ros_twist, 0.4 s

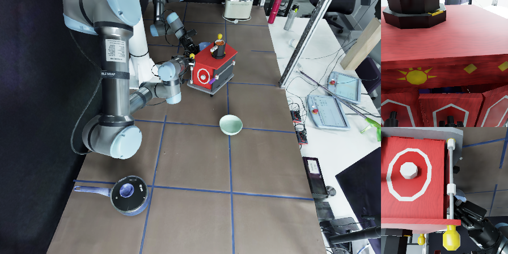R 328 -146 294, 26 88 -39, -96 28 0, 39. L 377 18 160, 58 -53 -61, -68 -74 0, 16. Camera 404 -1125 1024, -3 57 -82, 100 7 1

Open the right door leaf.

right_twist: {linear: {x: 0.000, y: 0.000, z: 0.000}, angular: {x: 0.00, y: 0.00, z: 0.00}}
right_gripper: {position: 0.039}
left_twist: {linear: {x: -0.035, y: 0.006, z: -0.001}, angular: {x: -0.01, y: 0.00, z: -0.27}}
left_gripper: {position: 0.000}
